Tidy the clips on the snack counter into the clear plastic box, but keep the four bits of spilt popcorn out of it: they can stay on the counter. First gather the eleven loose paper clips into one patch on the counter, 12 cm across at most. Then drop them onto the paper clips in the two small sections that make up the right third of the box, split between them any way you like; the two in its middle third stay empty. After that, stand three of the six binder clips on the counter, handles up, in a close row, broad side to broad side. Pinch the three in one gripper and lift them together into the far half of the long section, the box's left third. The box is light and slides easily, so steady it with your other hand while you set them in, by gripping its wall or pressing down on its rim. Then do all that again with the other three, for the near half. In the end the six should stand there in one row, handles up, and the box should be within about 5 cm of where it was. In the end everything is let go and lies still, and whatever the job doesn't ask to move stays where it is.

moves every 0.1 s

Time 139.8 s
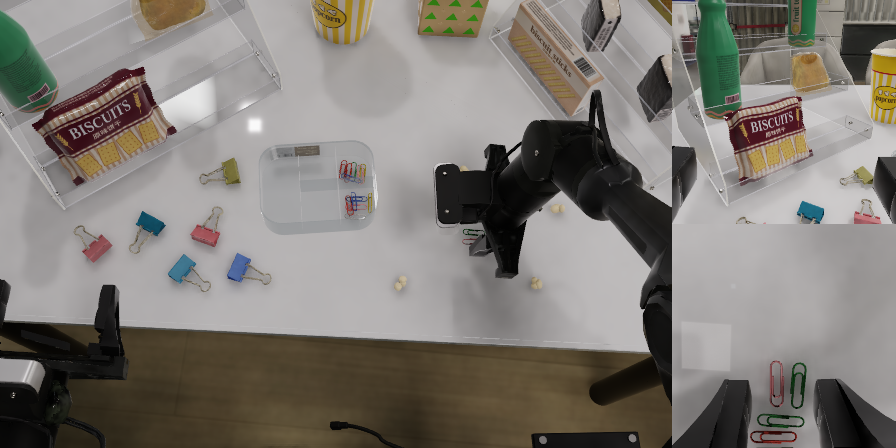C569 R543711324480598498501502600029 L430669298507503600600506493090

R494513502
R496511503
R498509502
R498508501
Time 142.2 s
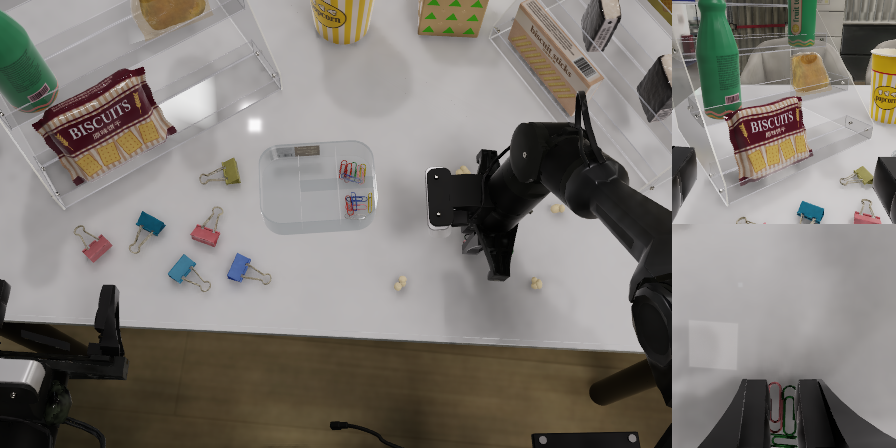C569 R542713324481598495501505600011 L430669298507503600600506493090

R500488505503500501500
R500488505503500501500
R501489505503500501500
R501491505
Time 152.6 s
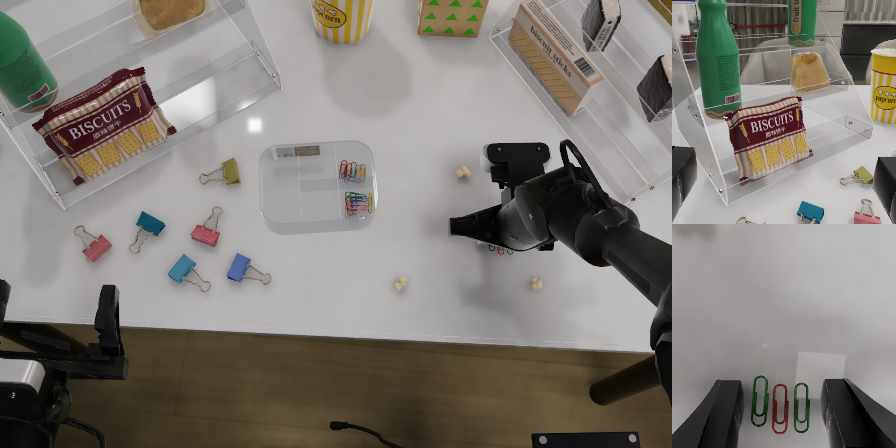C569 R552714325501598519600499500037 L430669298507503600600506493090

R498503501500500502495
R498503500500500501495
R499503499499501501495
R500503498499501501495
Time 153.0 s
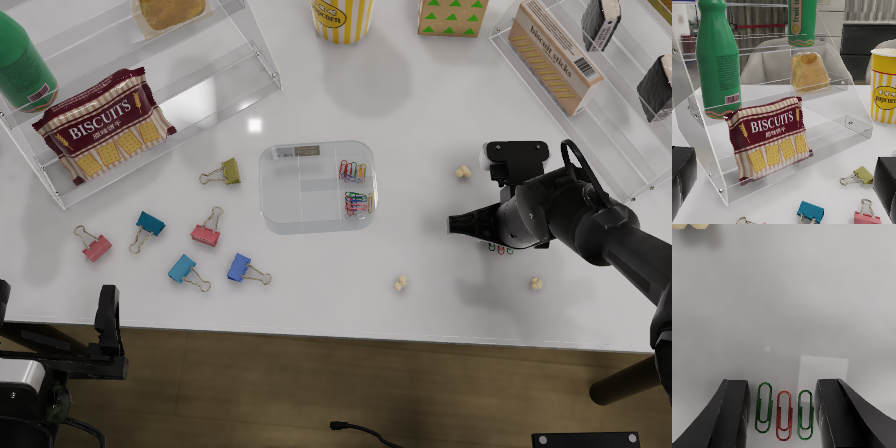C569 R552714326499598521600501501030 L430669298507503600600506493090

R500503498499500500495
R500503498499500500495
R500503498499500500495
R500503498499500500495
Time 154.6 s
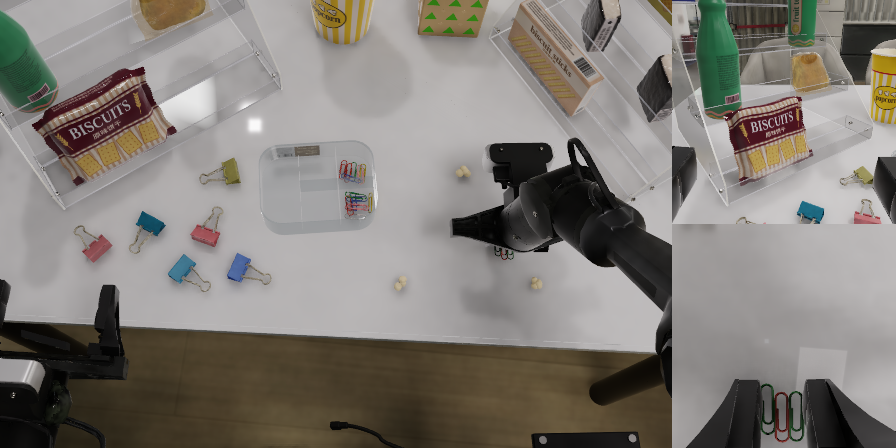C569 R552712324500598518600500501019 L430669298507503600600506493090

R498488505
R498490504
R499494503
R499498501
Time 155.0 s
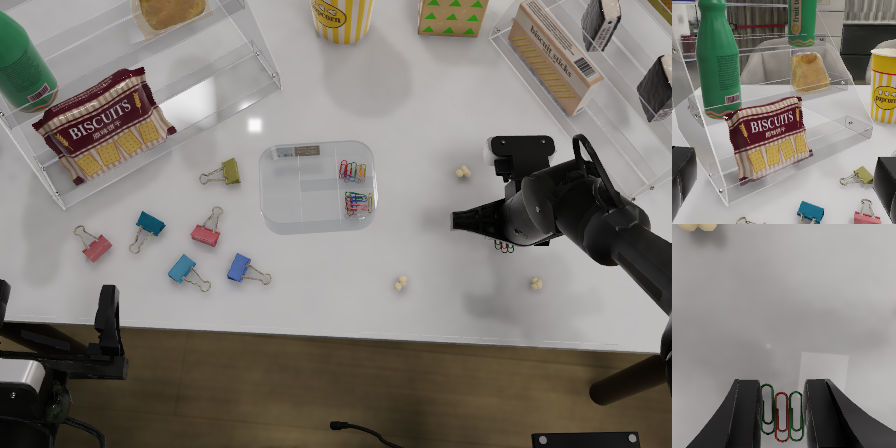C569 R552710325499598520600501500019 L430669298507503600600506493090

hold
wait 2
R497491501501501500500
R495481502502501500500
R480473509503499500500
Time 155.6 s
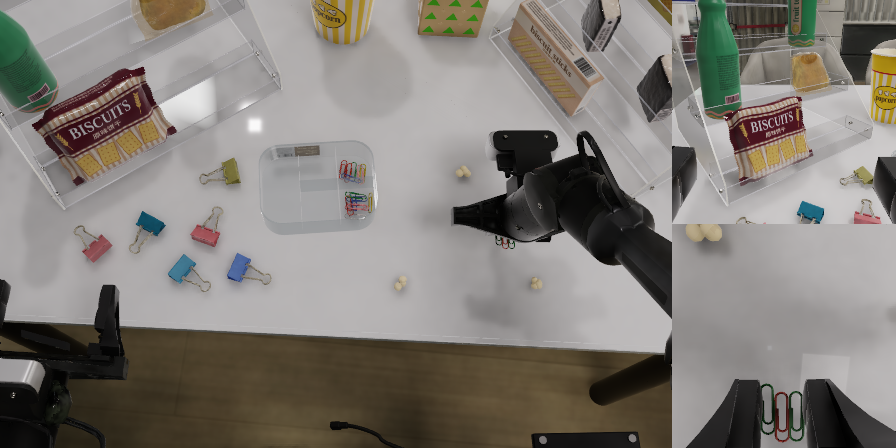C569 R551706326499598521600501499019 L430669298507503600600506493090

R466470515503497500500
R458475518502495500500
R459483517501495499500
R461490516500496498500
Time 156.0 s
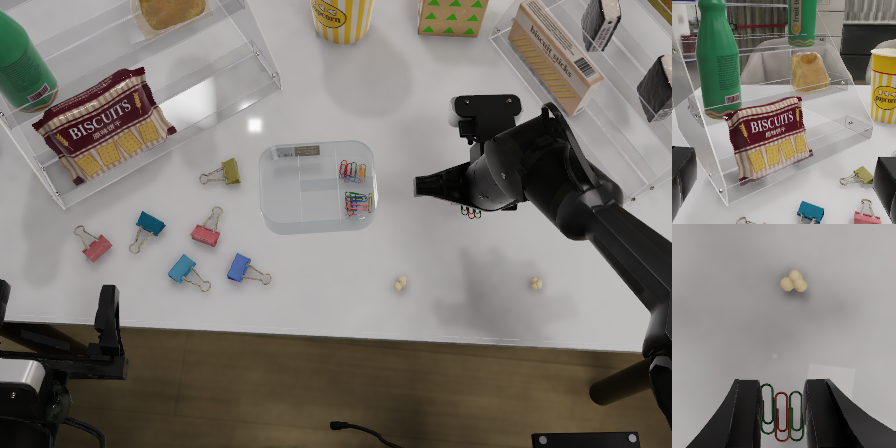C569 R538697332496597524600503504019 L430669298507503600600506493090

R474495510500497498500
R474494511501498498500
R470493514501498498500
R464490517502497499500
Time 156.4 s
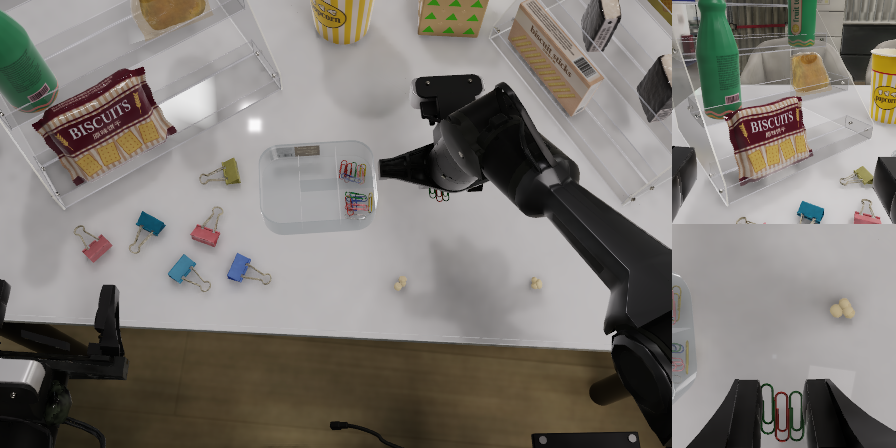C569 R528695337496597524600502506019 L430669298507503600600506493090

R473493512502498499500
R473495512
R469496515502499499500
R464495517
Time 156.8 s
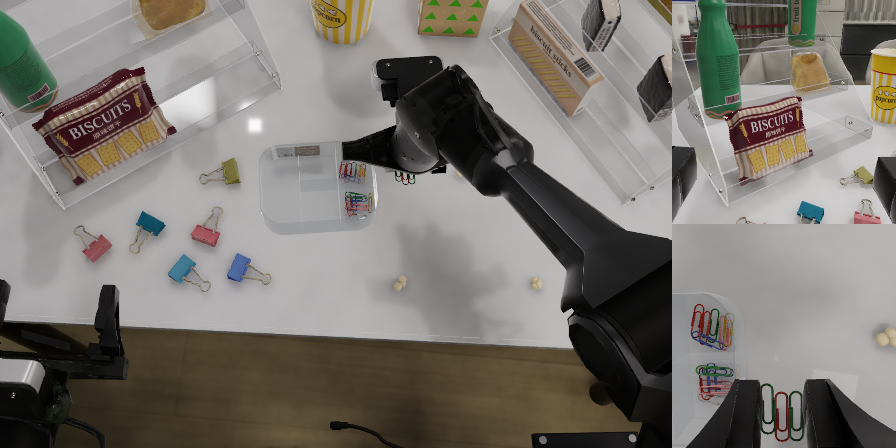C569 R518695342496597524600502508019 L430669298507503600600506493090

R473495512
R478499510
R481502510501500498500
R481503510
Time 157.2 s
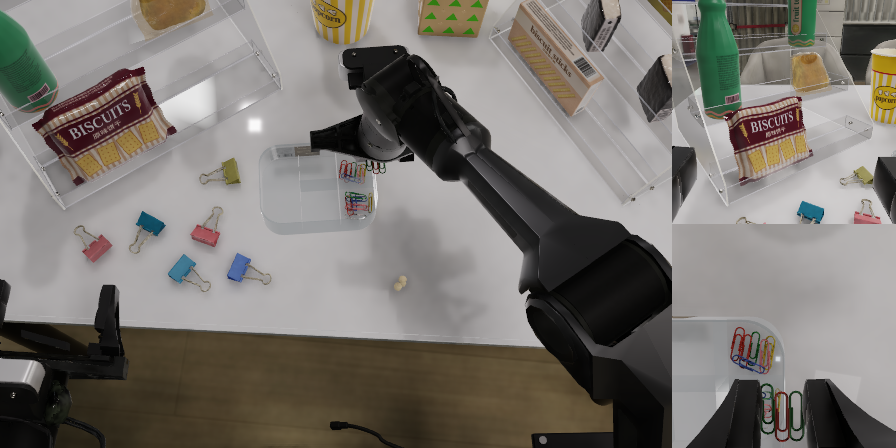C569 R510697346496597523600502508019 L430669298507503600600506493090

R483502508501500498500
R486500507
R489497506502501498500
R492495505503501498500
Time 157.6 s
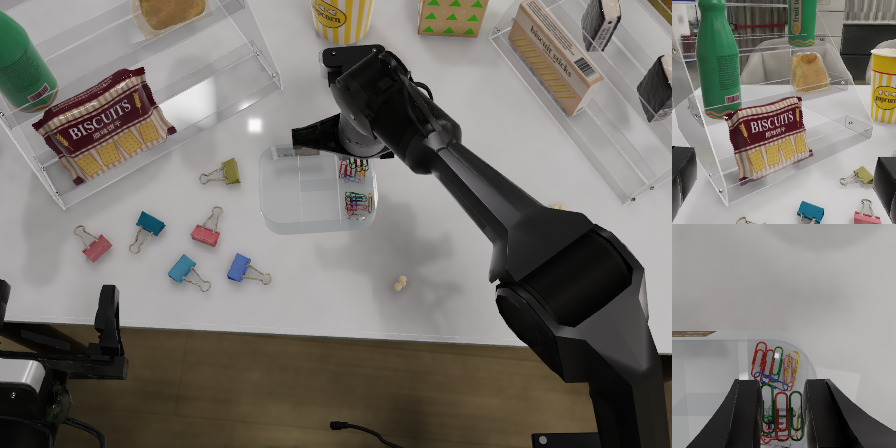C569 R506700348498598521600500508019 L430669298507503600600506493090

R496493503503500499500
R499491502503500499500
R500490502503500499500
R500490502503500500500
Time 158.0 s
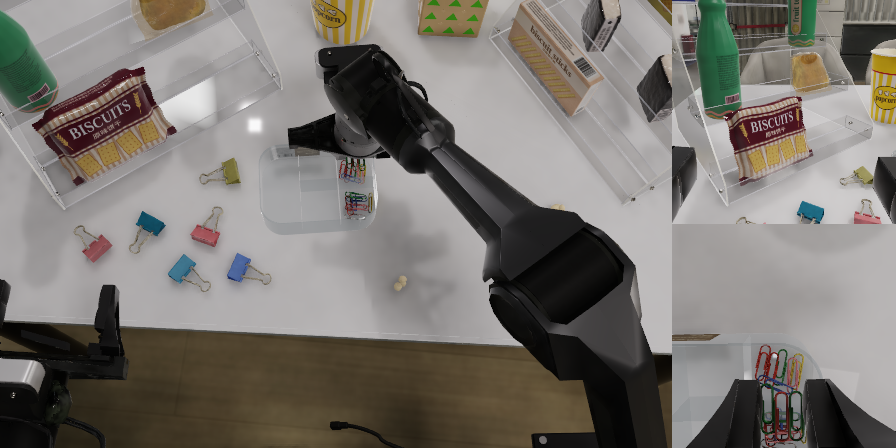C569 R505700349499598521600500508019 L430669298507503600600506493090

R500494502503500500500
R500498501
R499501501
R499503501
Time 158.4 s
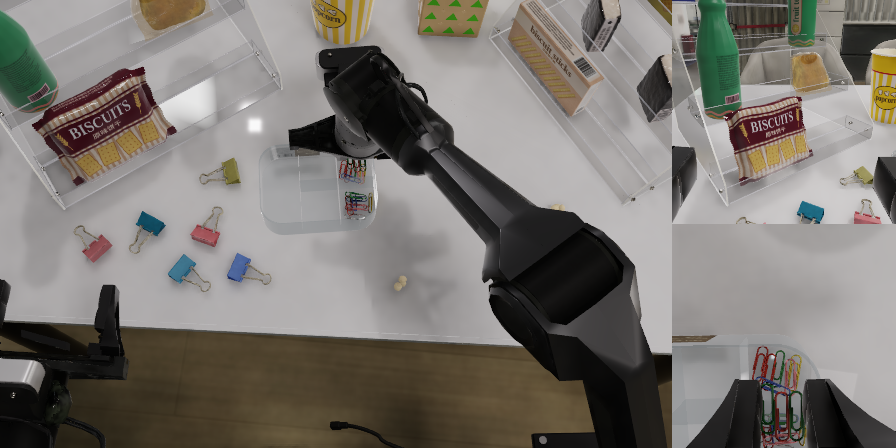C569 R506701349499598522600499507019 L430669298507503600600506493090

R499501501
hold
R499497501
R499496501
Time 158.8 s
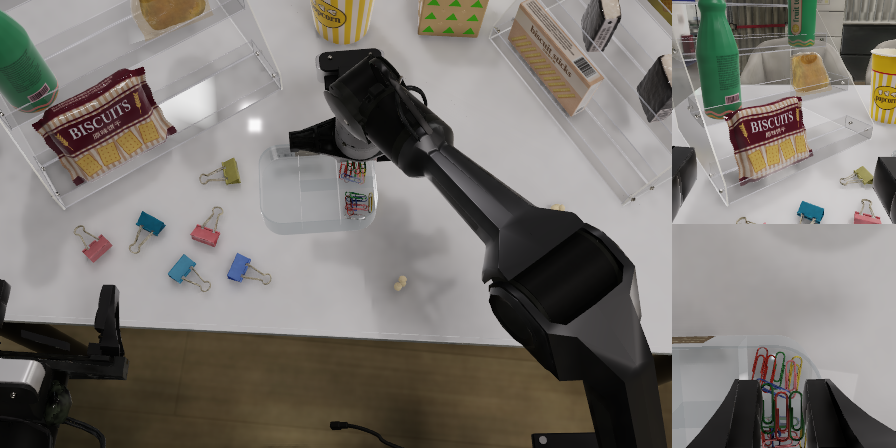C569 R506702349499598522600499507019 L430669298507503600600506493090

R499496501
R499496501
R499497501
R499498501
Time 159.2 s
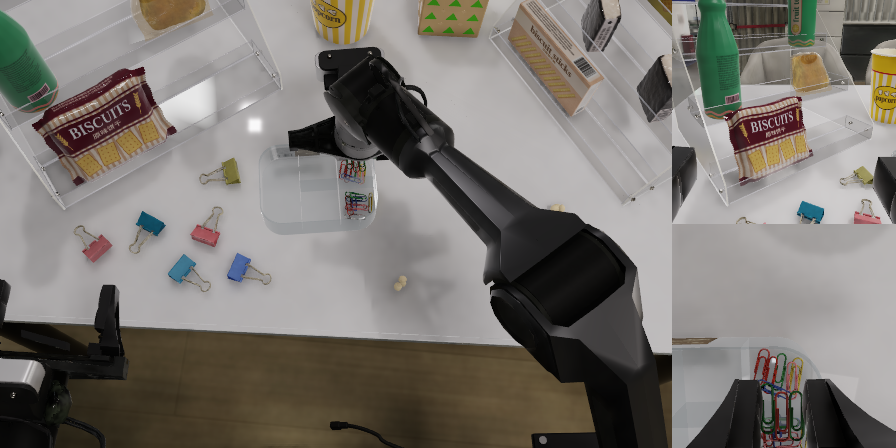C569 R505701349499597524600499508019 L430669298507503600600506493090

hold
hold
R500500500500500500514
R500500500500500500511
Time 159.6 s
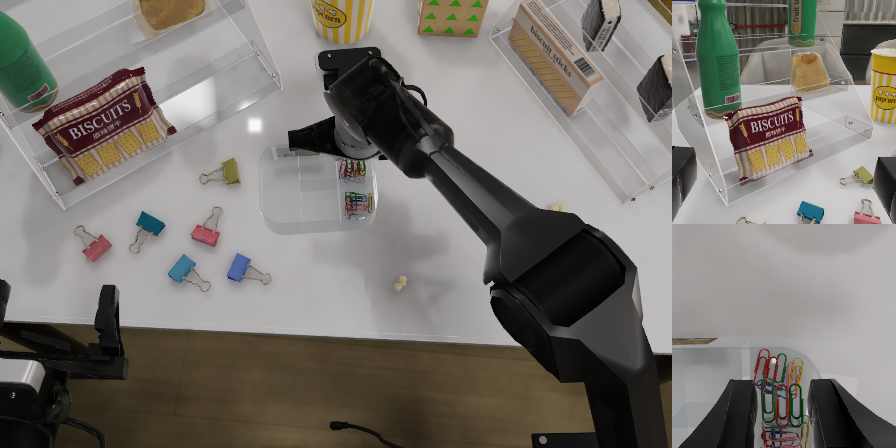C569 R505701349499597524600499508024 L430669298507503600600506493090

R500500500500500500505
hold
hold
hold
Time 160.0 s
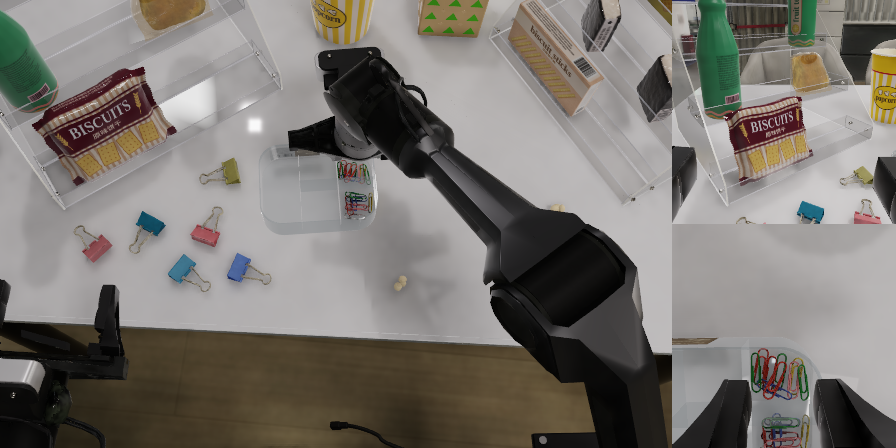C569 R505701349499597524600499508030 L430669298507503600600506493090

R504497496501500500500
R509493492503500500500
R518493484506500500495
R523494480507500501495
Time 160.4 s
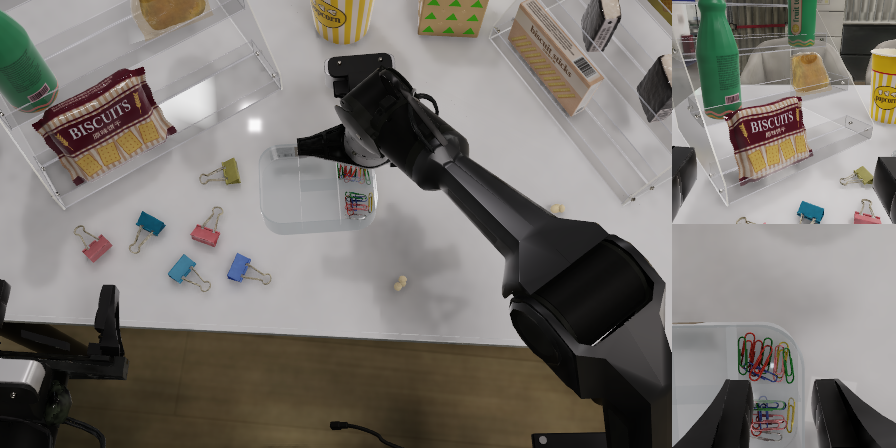C569 R509699345499596527600499507027 L430669298507503600600506493090

R518497484506500501495
R516499487506499501495
R514501488505499500495
R514503488504500500495
